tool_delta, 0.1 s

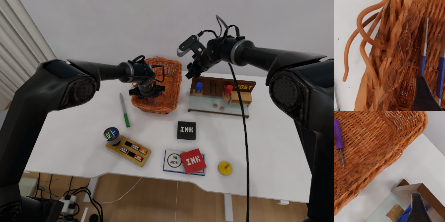R 111 480 523, -15 82 55, 71 -29 64, 39. L -84 621 495, -6 94 33, 99 1 16, 33. Camera 681, 0 83 56, 100 0 0

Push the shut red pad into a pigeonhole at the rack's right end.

R463464494505500516542 L511500472500500500501
